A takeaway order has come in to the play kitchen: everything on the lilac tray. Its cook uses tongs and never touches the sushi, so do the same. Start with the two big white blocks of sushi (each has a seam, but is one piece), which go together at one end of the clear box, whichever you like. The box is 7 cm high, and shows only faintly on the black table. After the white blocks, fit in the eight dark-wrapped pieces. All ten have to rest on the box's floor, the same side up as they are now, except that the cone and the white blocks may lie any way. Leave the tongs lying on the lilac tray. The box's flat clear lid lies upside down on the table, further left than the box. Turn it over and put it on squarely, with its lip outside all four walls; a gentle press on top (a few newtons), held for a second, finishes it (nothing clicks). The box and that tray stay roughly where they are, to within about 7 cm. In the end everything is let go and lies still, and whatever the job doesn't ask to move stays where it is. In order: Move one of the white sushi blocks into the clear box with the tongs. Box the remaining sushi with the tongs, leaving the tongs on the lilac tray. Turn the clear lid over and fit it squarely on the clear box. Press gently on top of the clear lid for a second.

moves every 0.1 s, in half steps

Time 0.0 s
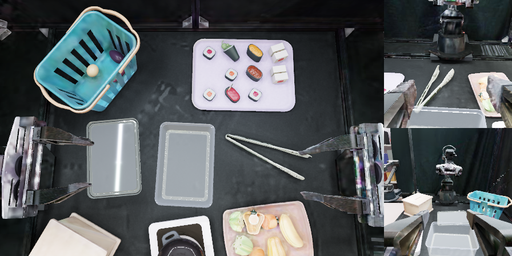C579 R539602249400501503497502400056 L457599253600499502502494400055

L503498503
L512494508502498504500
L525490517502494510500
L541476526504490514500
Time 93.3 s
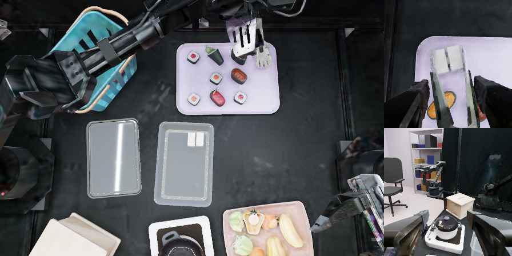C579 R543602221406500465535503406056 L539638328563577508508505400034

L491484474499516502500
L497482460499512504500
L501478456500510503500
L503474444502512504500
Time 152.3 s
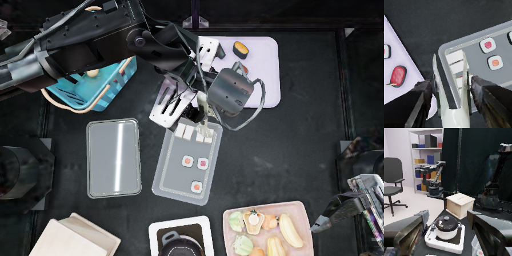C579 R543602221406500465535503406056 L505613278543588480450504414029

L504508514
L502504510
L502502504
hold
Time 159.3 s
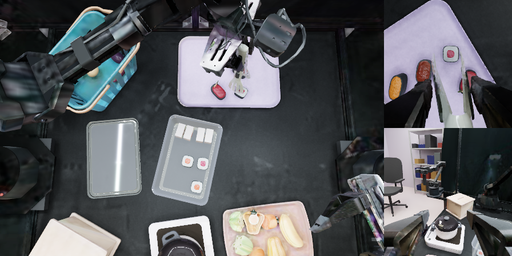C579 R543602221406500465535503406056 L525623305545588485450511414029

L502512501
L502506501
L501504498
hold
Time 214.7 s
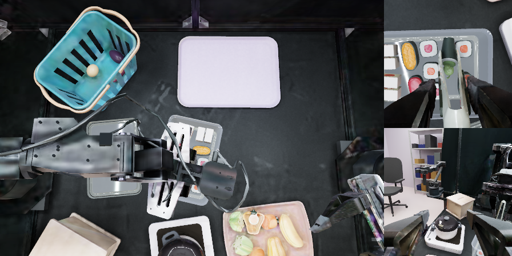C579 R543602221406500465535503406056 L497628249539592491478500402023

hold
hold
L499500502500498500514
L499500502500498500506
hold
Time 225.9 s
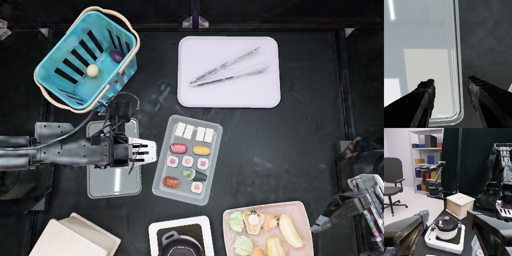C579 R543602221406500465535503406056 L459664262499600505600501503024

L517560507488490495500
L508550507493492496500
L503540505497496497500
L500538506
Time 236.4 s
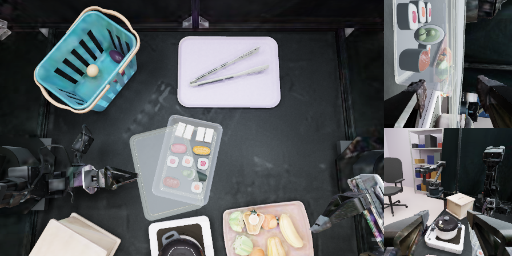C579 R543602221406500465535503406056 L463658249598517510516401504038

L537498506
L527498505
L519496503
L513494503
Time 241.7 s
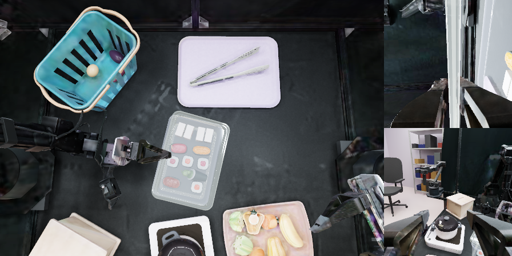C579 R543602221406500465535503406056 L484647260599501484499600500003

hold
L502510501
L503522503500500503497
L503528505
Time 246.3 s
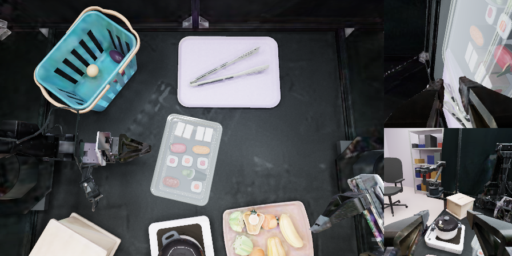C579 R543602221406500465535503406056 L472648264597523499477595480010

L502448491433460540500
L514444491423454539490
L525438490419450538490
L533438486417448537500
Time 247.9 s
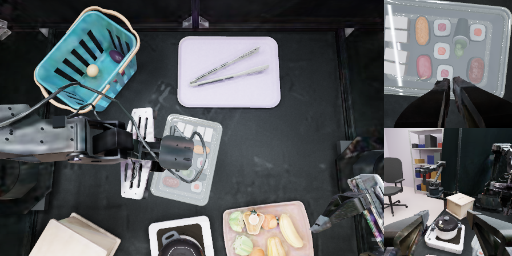C579 R543602221406500465535503406056 L486629257547588495490499400000

L519480503502502491500
L513486503502502494500
L510490504
L506494502
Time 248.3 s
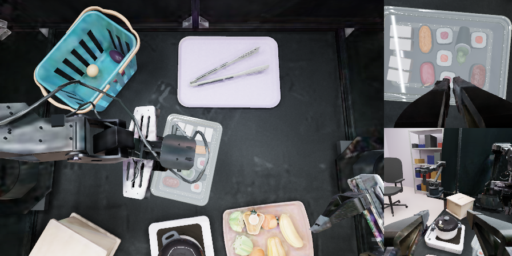C579 R543602221406500465535503406056 L488627257550587495489500401000

L504496501
hold
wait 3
L503518500
L507536501500500503500
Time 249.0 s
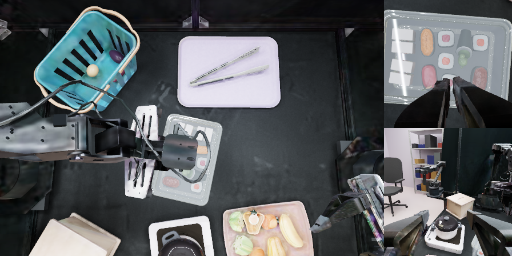C579 R543602221406500465535503406056 L489628258551586495489501401000

L510568501499498507500
L511594499499498510500
L511608499499500510500
L513612498499500510500
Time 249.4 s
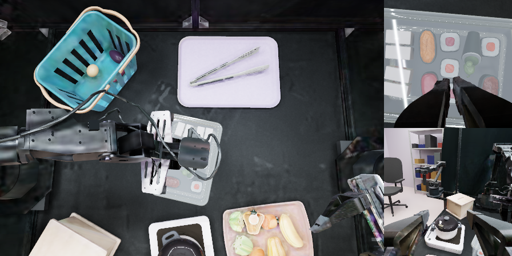C579 R543602221406500465535503406056 L493642258548588496490501401000

L508596497499500510500
L504578495501500508500
L497556495
L491544492
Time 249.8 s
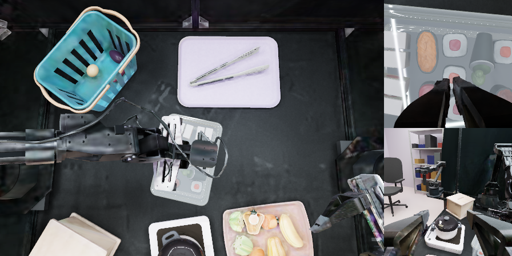C579 R543602221406500465535503406056 L495653259545589497490501400000

L488538492
L487536491
L487534491
L487534491
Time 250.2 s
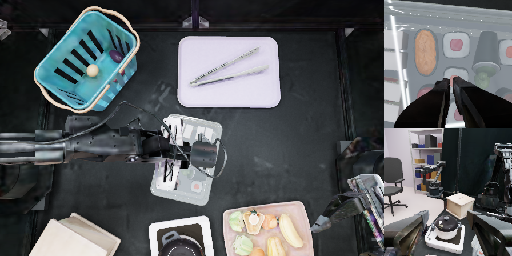C579 R543602221406500465535503406056 L496657259545589497490501400000

L487526491
L484522491
L479522490499502507500
L481522491499502507500
L481522491499502507500
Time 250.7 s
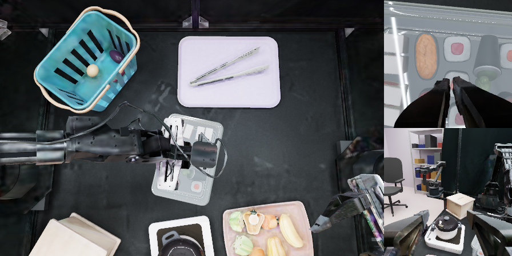C579 R543602221406500465535503406056 L496657259547588497490502400000

L481522491499500507500
L482520490498500506500
L483520493498500506500
L482520490499502507500
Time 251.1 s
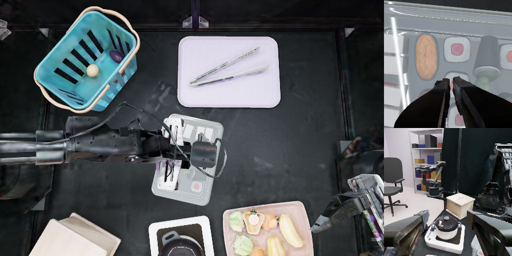C579 R543602221406500465535503406056 L497657259548588497491501400000

L481520491499502507500
L481520491499502507500
L481520491499502507500
L481520491499502507500
L483520493499502507500
L481520491499500507500
L483520493499500507500
L481520491499502507500
L482520490498502509500
L481520491498500509500
L481520491499500507500
L481522491498500509500
L481520491499502507500
L481520491499502507500
L483502493499500507500
L481486491499500507500
L478460492498502506540
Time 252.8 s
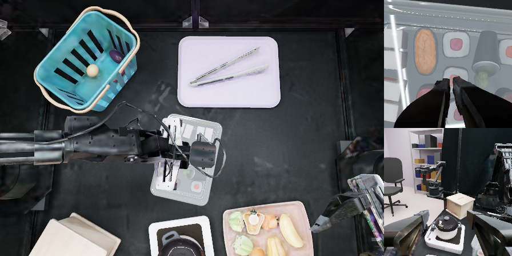C579 R543602221406500465535503406056 L495657259545589496490501400005

L482434490499502502540
L484400491500500494540
L483378493499500489525
L481372491499500486512
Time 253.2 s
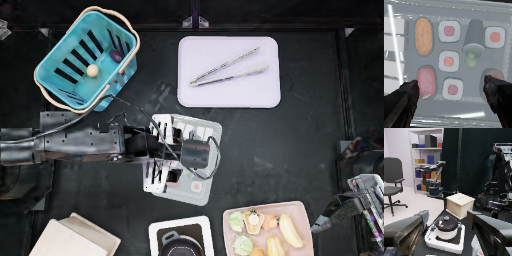C579 R543602221406500465535503406056 L490644258544589496490500401052

L480376493499500486500
L484400494499500489500
L488422495499500492500
L494450495500500494500
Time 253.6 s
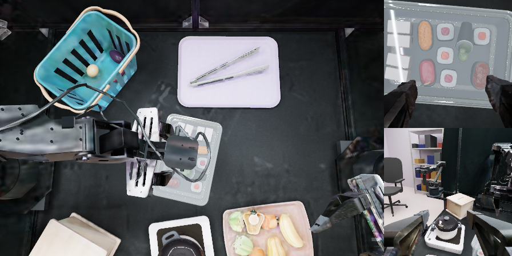C579 R543602221406500465535503406056 L487631258548588495490500401054

L498468496500500494500
L503476497500500494500
L503480497
L503478497500500494500
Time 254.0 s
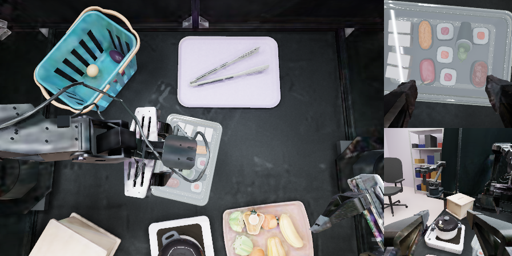C579 R543602221406500465535503406056 L487630258548588495490500401054

L503478497500500494500
L503484497
L501492498
L501496498
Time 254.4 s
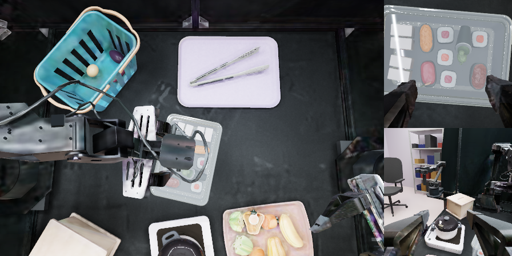C579 R543602221406500465535503406056 L487628258550587495490500401054

hold
hold
hold
hold
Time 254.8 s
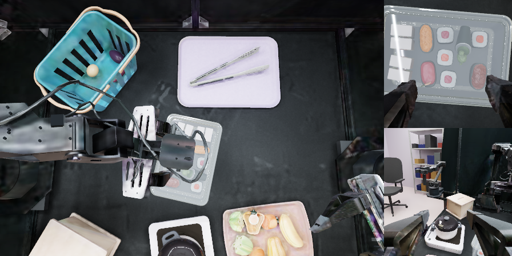C579 R543602221406500465535503406056 L487628257550587495490500401054

hold
hold
hold
hold
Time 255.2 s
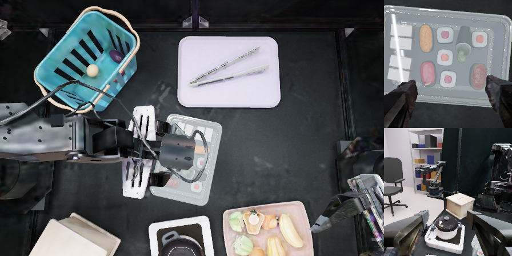C579 R543602221406500465535503406056 L487628257550587495490500401054

hold
hold
hold
hold
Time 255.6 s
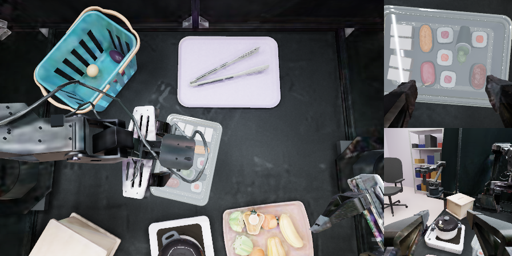C579 R543602221406500465535503406056 L487628257550587495490500401054

done
